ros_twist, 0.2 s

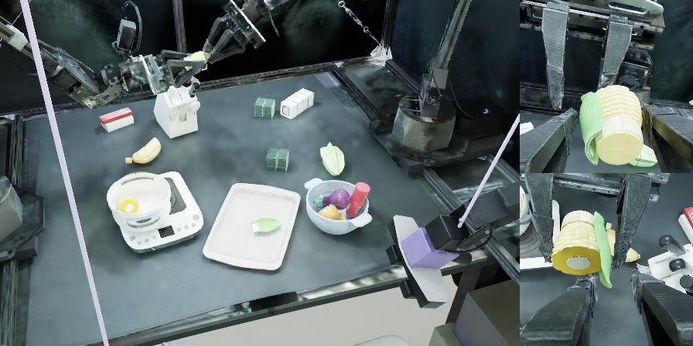R 138 -11 245, -3 83 -56, 100 5 2, 22. L 115 16 244, 2 -99 16, -98 1 19, 40. Camera -857 203 744, 74 -24 -62, -31 -95 0

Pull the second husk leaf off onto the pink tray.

right_twist: {linear: {x: -0.001, y: 0.001, z: -0.003}, angular: {x: 0.00, y: 0.00, z: 0.00}}
right_gripper: {position: 0.022}
left_twist: {linear: {x: 0.000, y: 0.000, z: 0.000}, angular: {x: 0.00, y: 0.00, z: 0.00}}
left_gripper: {position: 0.000}
